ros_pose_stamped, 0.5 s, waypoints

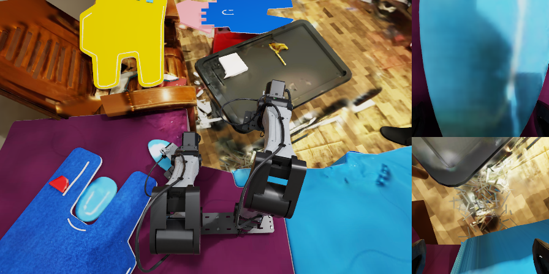R 318 -175 130, 32 -8 -95, -25 -97 0, 98. L 207 138 15, 24 30 -92, 74 -67 -2, 97. Camera -104 29 838, 48 1 -88, -2 -100 -2
right_pose: {position: {x: 0.3180, y: -0.1753, z: 0.1299}, orientation: {x: 0.978, y: -0.125, z: 0.164, w: 0.020}}
right_gripper: {position: 0.0978}
left_pose: {position: {x: 0.2068, y: 0.1384, z: 0.0155}, orientation: {x: -0.897, y: -0.397, z: -0.175, w: 0.090}}
left_gripper: {position: 0.0973}

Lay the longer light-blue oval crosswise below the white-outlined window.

right_pose: {position: {x: 0.3180, y: -0.1751, z: 0.1299}, orientation: {x: 0.978, y: -0.125, z: 0.164, w: 0.020}}
right_gripper: {position: 0.0980}
left_pose: {position: {x: 0.2098, y: 0.1384, z: 0.0144}, orientation: {x: -0.895, y: -0.398, z: -0.185, w: 0.085}}
left_gripper: {position: 0.0980}
